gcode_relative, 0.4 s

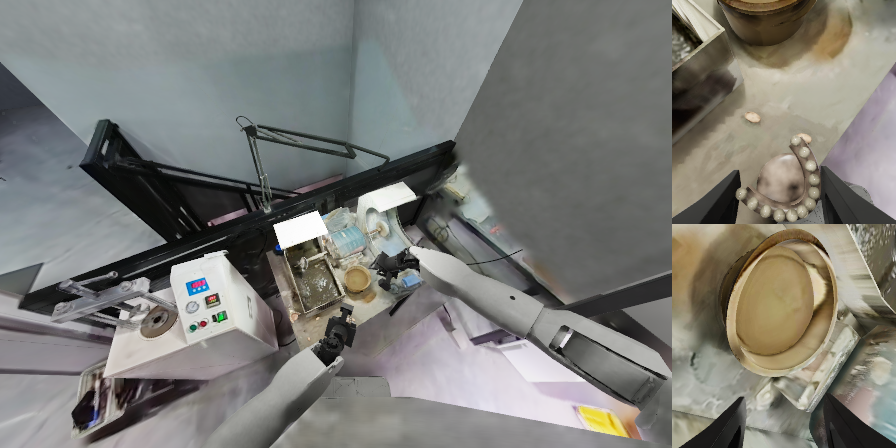R 539 -114 149, 18 52 -84, 34 76 55, 44. L 346 16 88, 58 -28 -77, -38 -93 5, 47. Base. Camera 159 59 935, 63 -1 -78, 0 -100 1

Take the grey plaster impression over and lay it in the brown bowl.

T1 G91 G1 X-35.2 Y8.1 Z22.0 A7.3 B-4.3 C9.7 S44.3
T2 G91 G1 X10.9 Y-2.2 Z26.1 A-4.4 B-7.0 C-12.4 S2.4
